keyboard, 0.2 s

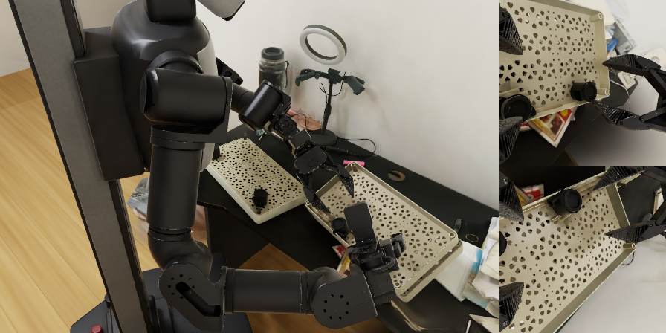R 298 752 687, 29 51 81, 90 -43 -5, 69. L 239 755 821, 56 55 -62, -82 46 -34, 69. Camera 886, 0 61 79, 100 0 0

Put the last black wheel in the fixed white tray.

L> a5 w1 k3 q1 j2
